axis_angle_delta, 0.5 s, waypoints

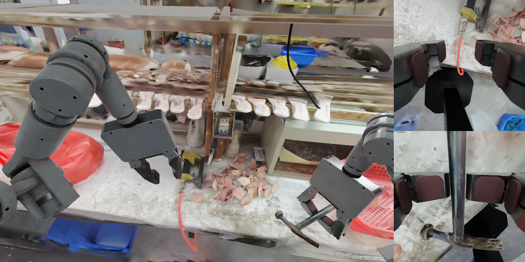R 421 -448 1, 0 0 -100, -92 -39 0, 0. L 484 103 184, 21 -19 -96, 10 -97 21, 66. Base. Camera 56 3 701, 80 0 -60, 0 -100 1

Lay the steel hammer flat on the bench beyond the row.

right position: -1.3 2.4 1.4; rotation: -0.14 0.81 -0.58 0.7
left position: 0.0 0.0 0.0; rotation: 0.70 -0.66 0.26 0.1; gripper: 6.8
base: 0.0 0.0 0.0
